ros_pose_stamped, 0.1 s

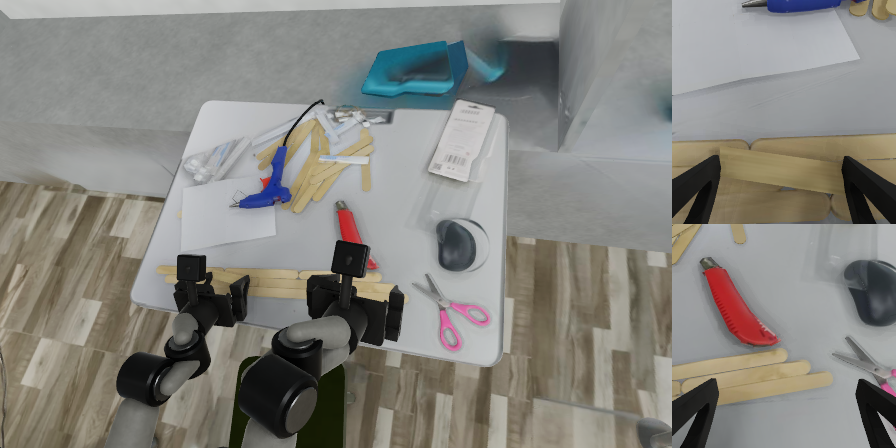R 581 -237 113, 68 -6 -73, -7 -100 1, 89. L 578 42 24, 77 5 -63, 6 -100 0, 75. Camera 436 -351 729, 35 26 -90, 19 -96 -20
right_pose: {position: {x: 0.5809, y: -0.2373, z: 0.1130}, orientation: {x: 0.930, y: -0.030, z: 0.366, w: 0.018}}
right_gripper: {position: 0.0892}
left_pose: {position: {x: 0.5777, y: 0.0419, z: 0.0239}, orientation: {x: -0.902, y: -0.026, z: -0.430, w: 0.014}}
left_gripper: {position: 0.0749}

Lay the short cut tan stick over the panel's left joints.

right_pose: {position: {x: 0.5810, y: -0.2373, z: 0.1133}, orientation: {x: 0.930, y: -0.030, z: 0.366, w: 0.018}}
right_gripper: {position: 0.0895}
left_pose: {position: {x: 0.5761, y: 0.0408, z: 0.0203}, orientation: {x: -0.904, y: -0.026, z: -0.427, w: 0.013}}
left_gripper: {position: 0.0718}
